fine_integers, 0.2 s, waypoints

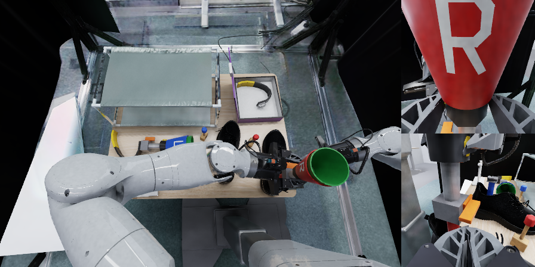R 265 -143 151, -21 92 -33, 97 23 1, 0. L 229 -99 239, -12 -97 -20, -99 12 0, 45. Camera 165 202 792, 32 0 -95, -1 -100 0
26456,-14272,15083,-12432,-15839,-9020,26,22927,-9860,23910,12573,-14209,10256,4488

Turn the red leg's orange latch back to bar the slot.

26193,-13550,15666,-12410,-15861,-8988,0,22920,-9861,23911,12570,-14208,10254,0
